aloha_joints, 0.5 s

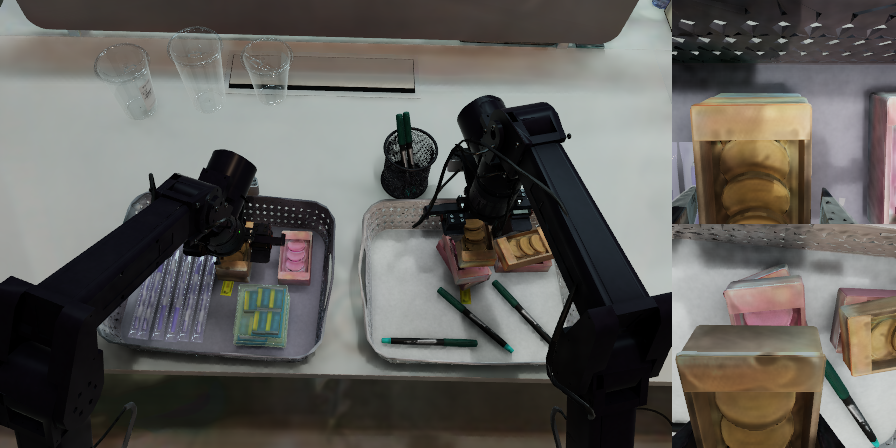R joints 14 129 127 -87 1 8, 425 -197 119, -1 0 -100, 10 -99 0, 51. L joints -20 117 89 -46 -4 -15, 427 167 48, 26 -2 -96, -6 -100 0, 62. Camera 16 5 870, 49 0 -87, 3 -100 1
[-0.346, 2.043, 1.549, -0.801, -0.077, -0.259, 0.71, 0.242, 2.249, 2.213, -1.515, 0.012, 0.147, 0.58]

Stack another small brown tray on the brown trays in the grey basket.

[-0.346, 2.043, 1.549, -0.801, -0.077, -0.259, 0.71, 0.324, 2.167, 2.032, -1.427, 0.007, 0.664, 0.51]
